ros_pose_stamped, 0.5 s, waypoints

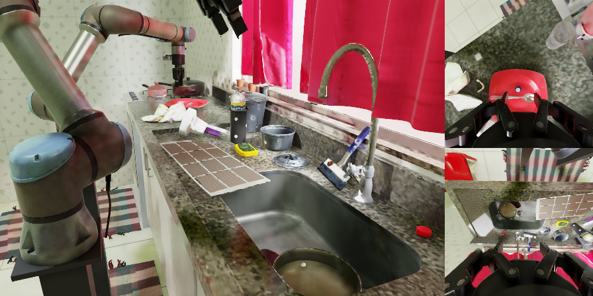R 374 -363 602, 50 0 -86, 0 100 0, 88. L 532 847 320, -4 -6 -100, 51 86 -7, 65. Camera 127 -974 602, 32 88 -34, 94 -34 0
right_pose: {position: {x: 0.3737, y: -0.3625, z: 0.6015}, orientation: {x: 0.002, y: 0.965, z: 0.001, w: 0.261}}
right_gripper: {position: 0.0876}
left_pose: {position: {x: 0.5316, y: 0.8474, z: 0.3200}, orientation: {x: -0.265, y: -0.964, z: 0.036, w: 0.010}}
left_gripper: {position: 0.0645}

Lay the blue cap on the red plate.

right_pose: {position: {x: 0.3739, y: -0.3628, z: 0.6016}, orientation: {x: 0.002, y: 0.965, z: 0.001, w: 0.261}}
left_pose: {position: {x: 0.5255, y: 0.8484, z: 0.3359}, orientation: {x: -0.265, y: -0.964, z: 0.035, w: 0.010}}
left_gripper: {position: 0.0701}
